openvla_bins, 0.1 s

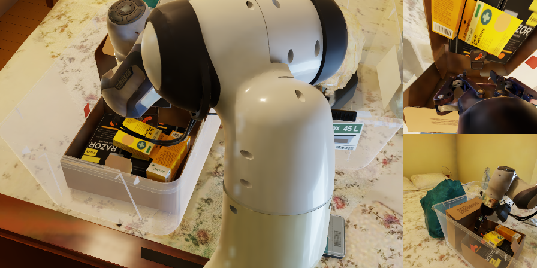R -134 -89 1124, 0 38 92, -100 -2 1, 73. Camera 936, 0 -66 -75

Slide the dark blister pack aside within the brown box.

128 131 133 128 127 127 211
